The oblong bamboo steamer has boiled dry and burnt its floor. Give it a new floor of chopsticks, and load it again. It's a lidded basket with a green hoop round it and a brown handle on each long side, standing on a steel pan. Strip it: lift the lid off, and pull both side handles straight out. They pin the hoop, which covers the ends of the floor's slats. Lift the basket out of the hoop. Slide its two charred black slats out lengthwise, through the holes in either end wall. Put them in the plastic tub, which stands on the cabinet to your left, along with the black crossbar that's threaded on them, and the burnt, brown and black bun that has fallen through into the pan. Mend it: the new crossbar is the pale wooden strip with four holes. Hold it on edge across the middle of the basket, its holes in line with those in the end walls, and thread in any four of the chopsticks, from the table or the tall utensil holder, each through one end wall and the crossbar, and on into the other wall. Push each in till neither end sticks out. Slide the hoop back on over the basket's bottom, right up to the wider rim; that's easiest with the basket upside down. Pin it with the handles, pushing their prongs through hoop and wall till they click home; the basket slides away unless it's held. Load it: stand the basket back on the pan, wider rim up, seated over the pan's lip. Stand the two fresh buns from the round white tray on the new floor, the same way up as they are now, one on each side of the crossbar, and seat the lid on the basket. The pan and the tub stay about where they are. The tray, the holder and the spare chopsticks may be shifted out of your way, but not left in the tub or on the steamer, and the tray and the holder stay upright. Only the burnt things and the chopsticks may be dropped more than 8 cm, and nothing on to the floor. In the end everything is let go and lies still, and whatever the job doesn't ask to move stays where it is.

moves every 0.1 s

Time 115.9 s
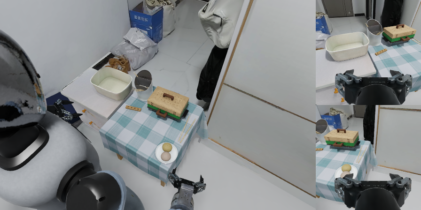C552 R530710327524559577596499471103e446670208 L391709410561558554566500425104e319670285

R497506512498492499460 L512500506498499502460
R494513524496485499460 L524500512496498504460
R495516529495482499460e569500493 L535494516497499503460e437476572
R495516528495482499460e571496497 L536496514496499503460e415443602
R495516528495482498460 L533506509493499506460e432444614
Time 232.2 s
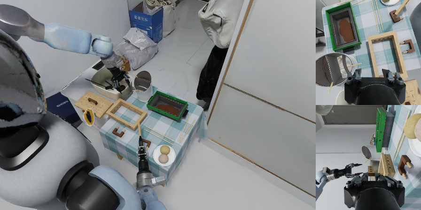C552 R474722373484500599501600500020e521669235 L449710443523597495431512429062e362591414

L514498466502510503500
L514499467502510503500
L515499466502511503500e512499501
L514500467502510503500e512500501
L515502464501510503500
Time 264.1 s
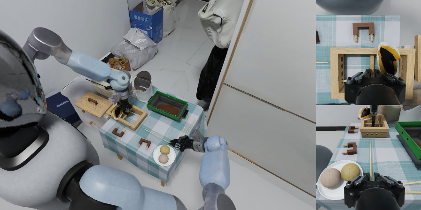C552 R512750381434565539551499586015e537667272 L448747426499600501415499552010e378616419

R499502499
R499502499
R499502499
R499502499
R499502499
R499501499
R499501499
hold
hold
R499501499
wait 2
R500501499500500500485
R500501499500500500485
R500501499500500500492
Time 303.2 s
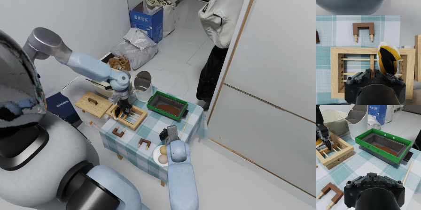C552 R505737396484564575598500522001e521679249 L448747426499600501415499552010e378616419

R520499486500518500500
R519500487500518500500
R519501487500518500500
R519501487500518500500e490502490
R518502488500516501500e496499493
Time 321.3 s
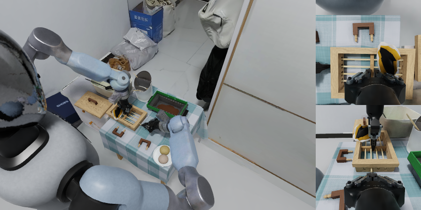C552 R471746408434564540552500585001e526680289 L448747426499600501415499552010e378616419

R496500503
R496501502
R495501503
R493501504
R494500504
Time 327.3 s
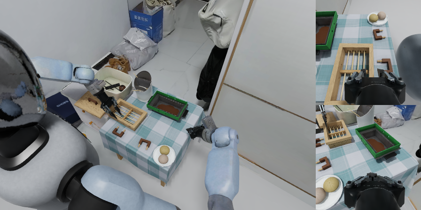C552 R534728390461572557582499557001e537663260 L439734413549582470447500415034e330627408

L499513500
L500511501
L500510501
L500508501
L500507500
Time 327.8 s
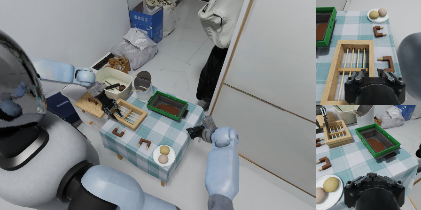C552 R534728390461572557582499557001e537663260 L439739413549582470447500415034e332628409

L500507500
L500508500
L499508501
L499505500
L500502500
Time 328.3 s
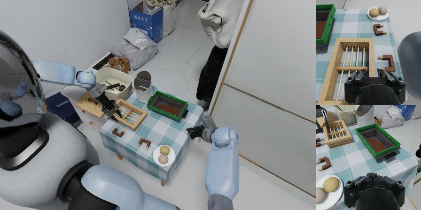C552 R534728390461572557582499557001e537663260 L439741413549582470447500415034e333629409

hold
hold
L500501500500500500466
L500501500500500500466
L500501501500500500478
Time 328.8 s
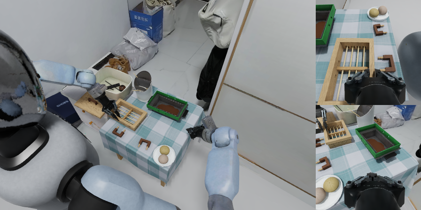C552 R534728390461572557582499557001e537663260 L439741413549582470447500415015e333629409

L500500501500500500486
L500500501500500500486
L500500501500500500486
L505492497
L511483494
L521477489
L528474487
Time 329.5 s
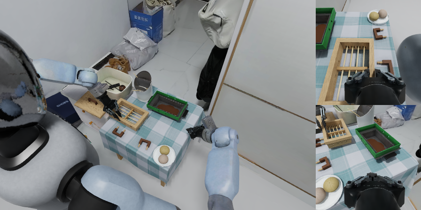C552 R534728390461572557582499557001e537663260 L443737410548582470448499415015e334628410

L530475485
L529476486
L529476486e509504504
L529475486e509505504
L529476484
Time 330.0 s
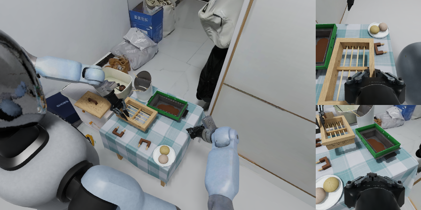C552 R534728390461572557582499557001e537663260 L456727403548582470448499415015e339628412

L529477483
L531478491
L533479497
L533486509501499498490
L532491518501498499490
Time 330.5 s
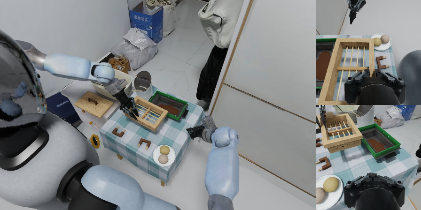C552 R534728390461572557582499557001e537663260 L469720400548582469447499415015e348628415

L530495524
L530495526500498499490
L530496527500497498490
L529497526501497499490
L529497524
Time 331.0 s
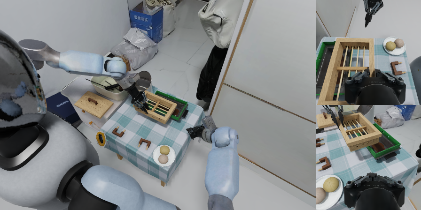C552 R534728390461572557582499557001e537663260 L484720412549582471450499413015e363630418

L529497524500498499490
L519496518
L516496515
L517497513
L519497515501499499490
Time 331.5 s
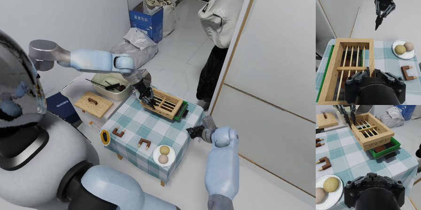C552 R534728390461572557582499557001e537663260 L493720419550582471451499413015e373630419

L511497511
L510496508
L511496508
L511496508500499499490
L509497508
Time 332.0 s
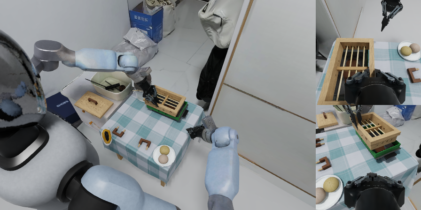C552 R534728390461572557582499557001e537663260 L498720423550582473453500412015e378631419

L508497506
L507497504
L507496505
L507496505
L507497504
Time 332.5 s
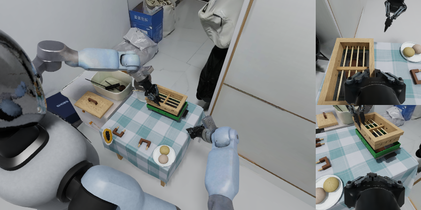C552 R534728390461572557582499557001e537663260 L500720425550582473453499412015e381631418

L505497503
L503497501
L502496501
L502496500
L502496500
L502496500
L502496500
L502496500
L502497501
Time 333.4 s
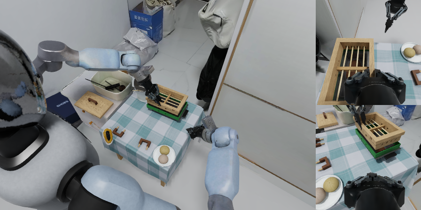C552 R534728390461572557582499557001e537663260 L501720426550582473453500412015e382631418

L501498501
L501498501
L501498501
L501498501
L501498501
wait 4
L501506501
L502512501
L501516499
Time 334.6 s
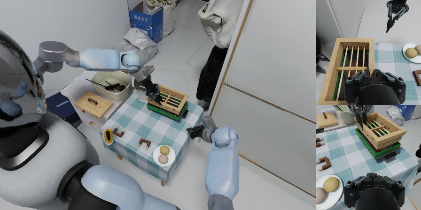C552 R534728390461572557582499557001e537663260 L502720427551581473453501412015e382632418

L499516498
L499514499
L499513499
L501511499
L502510499
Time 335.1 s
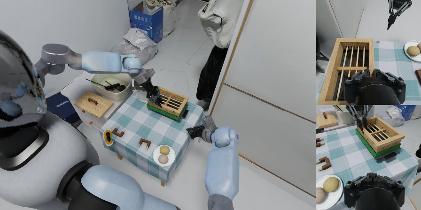C552 R534728390461572557582499557001e537663260 L503725426551581473453500412015e384634418

L501509499
L499510499
L499509499
L499509498
L499509498
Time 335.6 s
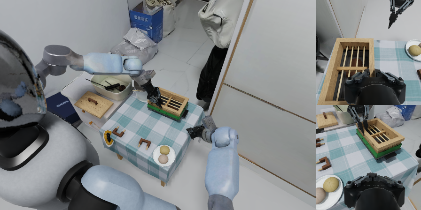C552 R534728390461572557582499557001e537663260 L503728427551581473453500412015e385636417

L499510498
L499508498
L499505498
L499504499
L499504499
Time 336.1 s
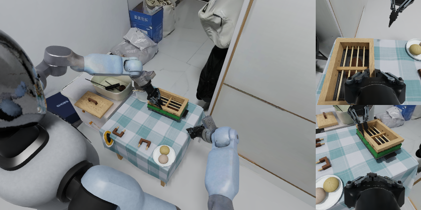C552 R534728390461572557582499557001e537663260 L503729427551582473453500412015e386636417

L499503499
L499502498
L499502498
L499502498
L499502498
L499502498
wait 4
R500500500500500500540 L499501499500500501514
R500500500500500500540 L499501500500500501512
R500500500500500500540 L500500500500500500509
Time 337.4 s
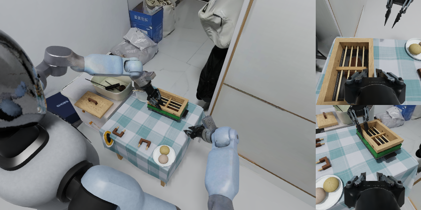C552 R534728390461572557582499557037e537663260 L503730426550582473453500412025e386637417

R500500500500500500540
R500500500500500500533
R500500500500500500520
R500500500500500500507
hold
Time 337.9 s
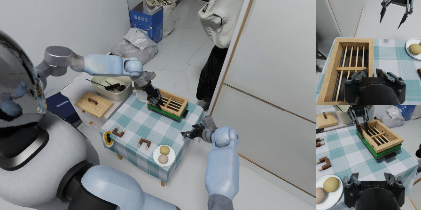C552 R534728390461572557582499557075e537663260 L503730426551582473453500412025e386637417

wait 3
R493497499501494495500 L499486500
R487493499502488489500 L497472499
R482490499502485487500 L488473494
R480491499501485488500 L477483488500501499500
R481491499501485488500 L469495484499501499500
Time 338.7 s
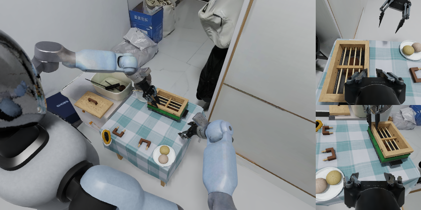C552 R528725389465579551567483572075e539659261 L496722424552581473454500411025e376632418

R481491499502485487500 L469498483
R482491499502485487500 L468501482499501499500
R480491498501485488500 L467503481499501499500e463505496
R481491499502485488500 L467506481499501499500e464507494
R481491499502485488500 L469507480498501498500
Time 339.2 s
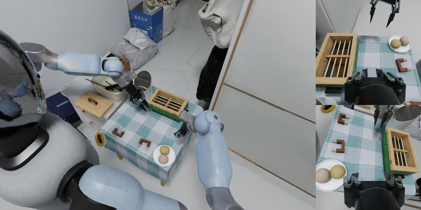C552 R520721388471585545540468586075e541656264 L480722417554580472453501412025e357633417

R481491498501486488500 L470508481
R481490499502485487500 L469510482499501499500
R479491499502484487500 L469511481
R478492499501485488500e501502510 L468512482498501499500
R479491499501485488500e501502510 L468511482
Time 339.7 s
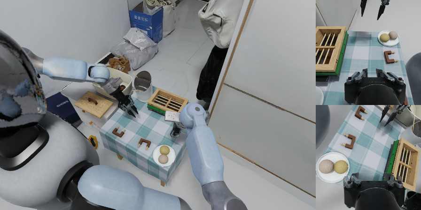C552 R512717387481590540508461592075e543655267 L464727410556578470453500412025e342633412

R480491499502485488500 L467512483
R480492499502485488500 L469511482499501499500e471507485
R479494499502485488500 L469511482e472507484
R479495499502485488500 L469511482498501499500
R480497498501485488500 L470510482
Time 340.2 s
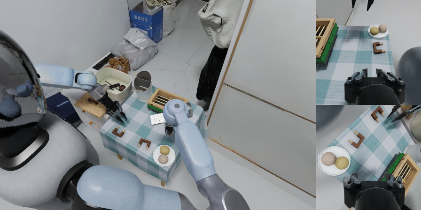C552 R504714386492592539475460588075e543654273 L448732403557576469452501412025e327634405

R480499499501485488500e504493515 L468512483498500499500
R480500499502485488500e504492515 L468512482
R480502499502484487500 L468513483499501499500
R479504498501484488500 L469511483
R479507498501485488500 L480507489
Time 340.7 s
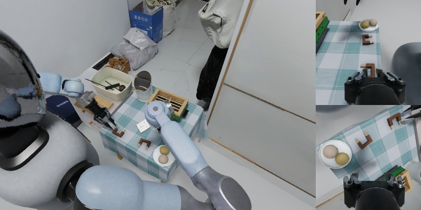C552 R495716385503591541444468576075e544653280 L433737396559574468451501413025e317632398

R481509498501485488500 L494503494
R479514497501485488500e500497518 L501500497
R481517497501485488500e500496518 L500500498
R480521497501485488500 L500501498
R480525498501485488500 L500501498
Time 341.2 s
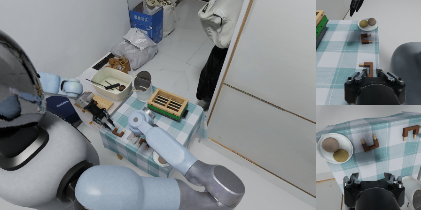C552 R488724385513588546420482558075e543654288 L433737395559574468451500413025e316632397

R480527495500486489500 L500501498
R484524495500489491500 L500501498
R487520496500491493500e496503513 L500501498
R492512497499495496500e499497511
R494508500500496497500
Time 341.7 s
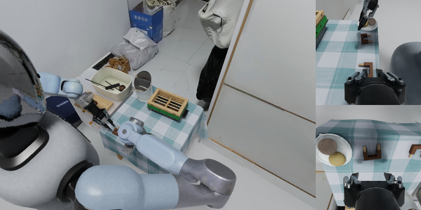C552 R482733383517586549410493544075e541657294 L433737395558574468451500413025e316632397

R495508501501496496500
R493510498500495496500
R493509498499496497500
R495507499500497498500
R495506499500497498500e500496508
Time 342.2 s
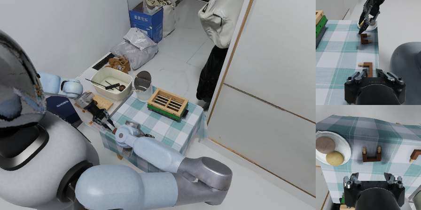C552 R480736384519584550408498539075e540658296 L433737395558574467451500413025e316632397

R495507498500497498500e500495509
R495505500501497498500
R496504500500498498500
R497502500
R498501500
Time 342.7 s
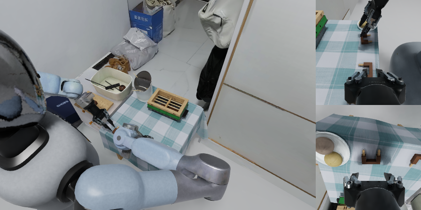C552 R478738383520584551406501535075e539657299 L433737395558574467451500413025e317632397

hold
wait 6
R500510500 L506509497
R500518500 L510516495
R500517498 L507514496
R500513499 L504512499499500500500
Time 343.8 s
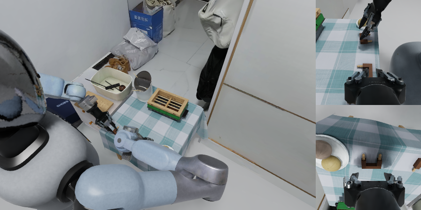C552 R479744383520584551406501535075e539659299 L436742393558574467451500413025e320635400

R500511500500499501500 L505512500
R499511499 L504512499
R502509499 L503509500
R501506499 L501506501
R500505499 L500505502
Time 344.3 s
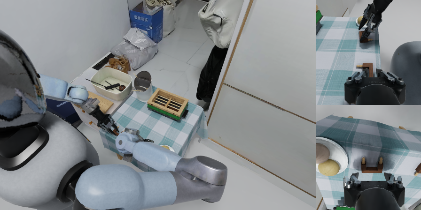C552 R479748383519584551406501534075e538660298 L438746392558574466451499413025e323637401

R499505500 L500506502
R499506500 L500507501
R499505500 L500507501
R499506500 L500506502
R499504500e500498505 L499504502
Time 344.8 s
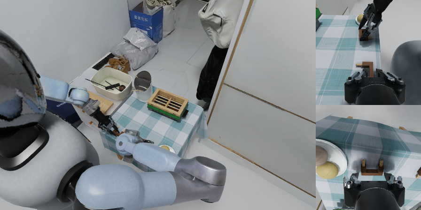C552 R479750383519584551406501534075e538661299 L438749392558574466451499413025e324639402

Re500497504 L499502502
L499501502
L500500502
L500500502
L500500502
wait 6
R500500500500500500460 L500500500500501500475
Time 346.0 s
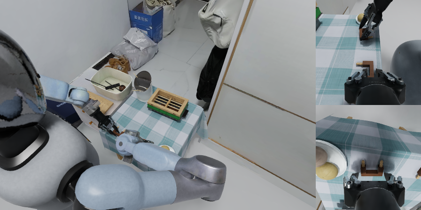C552 R478750383519584551406500534075e538660299 L438749392558574467451500413025e324639402

R500500500500500500460 L500500500500501500475
R500500500500500500460 L500500501500500500485
R500500500500500500460 L500500501500500500490
R500500500500500500460 L500500501501500500490
R500500500500500500460 L500500501501500500490
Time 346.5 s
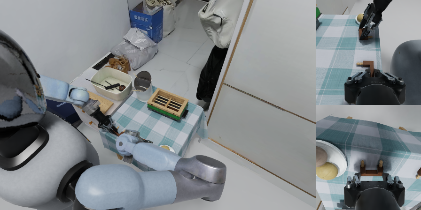C552 R478750383519584551406500534061e538660300 L438749392558574466450500413011e324639402

R504489507
R508477514
R514473523501501499490
R515478526
R516481527501502499490
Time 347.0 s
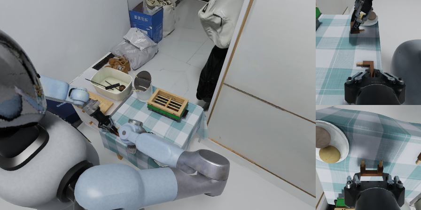C552 R483741391519584550406501535061e539655302 L438749392558574467450500413011e324639402

R516481528
R516482528
R517481528501501500490
R517481528 L502489500
R516482528500502500490 L503479501
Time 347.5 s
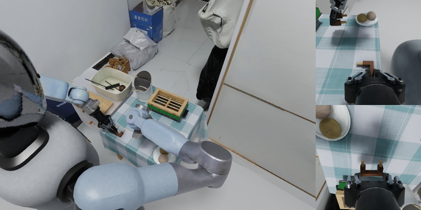C552 R490733405520584550407500537061e540650307 L437747392558574467450500413011e324638402

R517482528 L514481504
R518483529 L523489507
R519486529501502499490 L527494507
R517487530 L526495509
R517490530 L525496509
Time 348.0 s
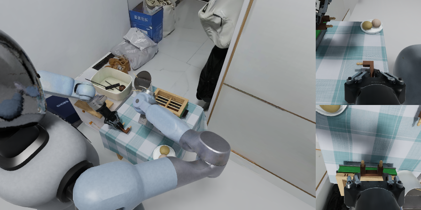C552 R498726419521584550408500538061e539646313 L448742395558574466450500413011e329639405

R520491530500502500490 L525496509500499500490e516511506
R521495530e493503513 L525496510e516512506
R520496531500502499490e491505514 L526497508
R519500530 L525498508
R519501530500502500490 L525497508
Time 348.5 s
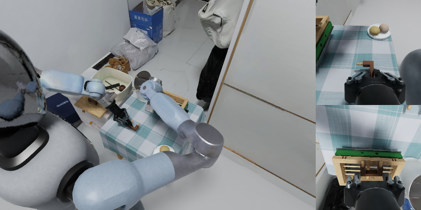C552 R505724433522584550408500540061e535646320 L459741398558574467451499413011e337643408

R522499530 L526496510
R522498530500502499490 L526496510500499500490
R521499530500502499490 L526496510
R521499531501502500490 L526496509
R523499530500503500490 L526496509e519510503
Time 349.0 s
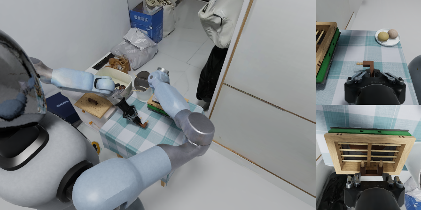C552 R515724450523584549409500542061e529645330 L473739403558575467451500413011e349646412

R523499529500503499490 L526496509e518510502
R522499530 L526497508499498499490
R522500529500502499490 L524498508
R522507525 L524498509
R519513522e477494523 L525497509
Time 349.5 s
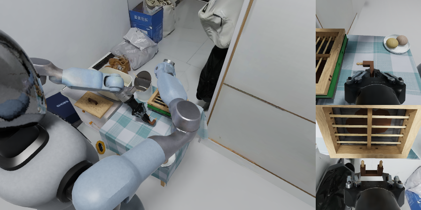C552 R522725466524583550410499544061e519643341 L486738407559574467452499412011e359649413

R515521509e483498515 L523496509
R511520501 L518497507
R505520498 L514498506
R500517498 L512498504
R501512499 L511498504
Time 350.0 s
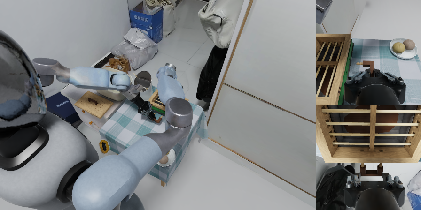C552 R525733467525583549411500545061e515644344 L493737409559574468453499412011e367650414

R502509499 L510497504
R501508499 L509498504
R500507499 L508498503
R500506499 L507498502
R501506498e497497503 L507498502
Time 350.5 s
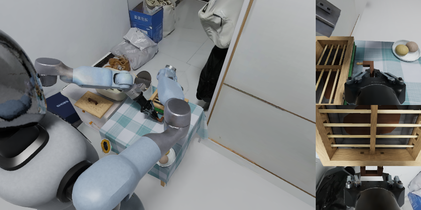C552 R525736467525584549411500545061e513645345 L497736410559574468453499412011e370650414

R501507499e497497504 L507498503
R502503500 L506498502
L504498501e501505498
L502499500e499505498
L501501499
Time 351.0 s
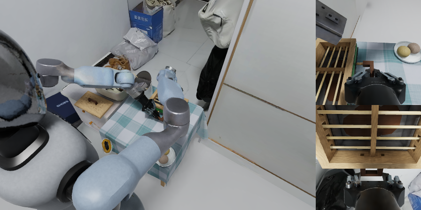C552 R525737467525584549411500545061e513644346 L498735411559574468453500412011e371651414

L500502499
hold
L501501498
L501501498
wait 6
R499501498 L500500502500499500490
R497502496 L501501503
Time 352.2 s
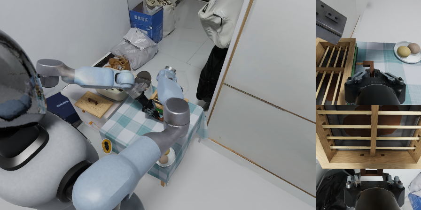C552 R525737467525583549411501545061e513644345 L499736411559574468453499412011e371651414

R498502496 L501501503
R499503496 L501501503
R499503496 L501501502
R498503495 L501500503
R498502495 L501500503
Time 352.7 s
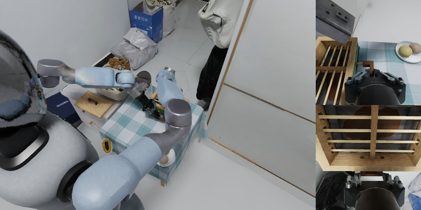C552 R524738466525583549411501545061e515645344 L499736412559574468453499411011e372651414

R498502496 L502500503
R498501496 L502500503
R499501497 L501499503
R500501499e500497501 L500499502
R500501499
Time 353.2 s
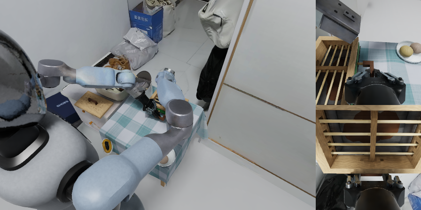C552 R524738464525584549411500545061e516644344 L499737413559574468454499411011e373651414

hold
hold
hold
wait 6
L500499501
R500499500 L501498501
